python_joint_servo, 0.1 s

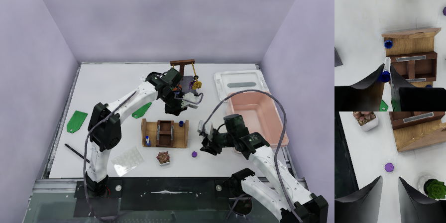R joints 22 47 35 -42 -37 -39, 153 -149 122, 21 74 -64, 96 -27 0, 28. L joints -43 118 107 -57 27 52, 313 -46 131, -5 -56 -83, -99 15 -4, 11. Camera -174 6 948, 52 0 -86, 0 -100 0
right.servo_j([0.391, 0.823, 0.617, -0.737, -0.653, -0.684])
right.gripper.move(0.028)
left.servo_j([-0.745, 2.064, 1.873, -0.990, 0.473, 0.906])
left.gripper.move(0.011)

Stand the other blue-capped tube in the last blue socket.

left.servo_j([-0.753, 2.150, 1.919, -0.951, 0.536, 0.988])
left.gripper.move(0.000)
